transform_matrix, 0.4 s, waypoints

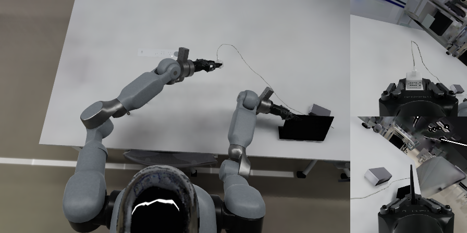R 451 -633 116, -20 -95 -24, -78 1 63, 7. L 679 -209 229, 44 -78 -43, -60 -62 50, 36. Camera 15 -22 1240, 35 1 -94, 5 -100 1
right matrix: 0.596 -0.777 -0.203 0.451 -0.315 0.006 -0.949 -0.633 0.739 0.630 -0.241 0.116; gripper: 0.007
left matrix: 0.662 -0.604 0.444 0.679 -0.040 -0.620 -0.784 -0.209 0.749 0.501 -0.434 0.229; gripper: 0.036

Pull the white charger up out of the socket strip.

right matrix: 0.596 -0.778 -0.199 0.453 -0.315 0.002 -0.949 -0.633 0.739 0.629 -0.244 0.113; gripper: 0.000
left matrix: 0.660 -0.606 0.444 0.679 -0.041 -0.620 -0.784 -0.209 0.750 0.499 -0.434 0.228; gripper: 0.000
